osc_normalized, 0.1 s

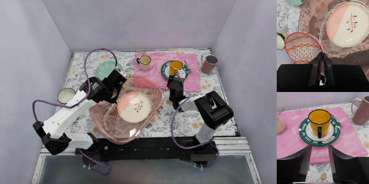R 410 -207 103, 97 -21 -15, -22 -98 1, 42. L 203 168 248, 55 -1 -84, -34 -92 -21, 3. Camera -183 16 952, 51 2 -86, 0 -100 -3

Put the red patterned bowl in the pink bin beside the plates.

[0.000, 0.000, 0.000, 0.000, 0.000, 0.000, 0.07, -0.041, -0.036, -0.069, -0.009, 0.006, -0.022, 1.00]
